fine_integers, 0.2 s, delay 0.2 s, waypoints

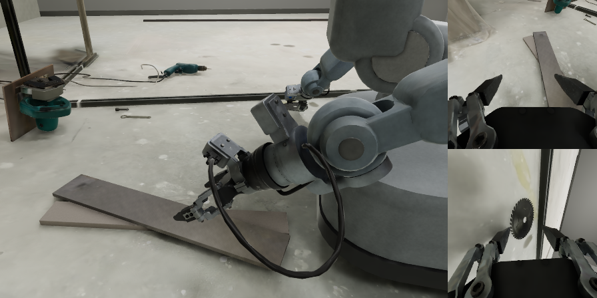R 113 -730 43, 16 -81 -57, 19 -54 82, 69. L 284 346 225, 77 -18 -61, -23 -97 0, 101. Camera 124 785 576, 20 -86 -47, -97 -22 0
11297,-73007,4287,21514,3062,665,6936,28415,34616,22536,27111,-3183,13338,10140

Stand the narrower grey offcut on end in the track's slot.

11857,-66566,5922,22639,2837,1123,6956,28415,34616,22536,27111,-3183,13338,10140
